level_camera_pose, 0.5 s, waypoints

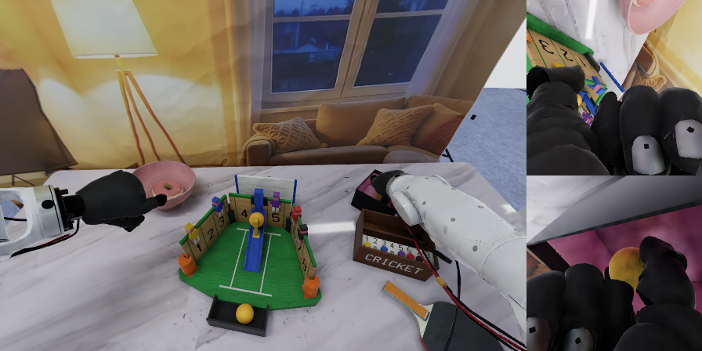R 375 573 499, 22 97 10, -34 18 -92, 35, tips -59 -107 192, -48 -153 203, -50 -116 104, -25 -109 113, -14 -106 107. L -247 393 311, 18 94 30, 60 -35 72, 30, tips -23 119 209, -9 146 209, -23 116 122, -2 109 119, 11 106 111. Camera 619, -1 69 72, 100 2 0
R594643375522597510466518408035t500500500i500500500m500500500r500500500l500500500 L438598328518594530560465572030t500500500i500500500m500500500r500500500l500500500

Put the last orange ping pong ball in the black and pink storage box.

R594645375522597510466517407040 L438598328518594530560465572032i500499499
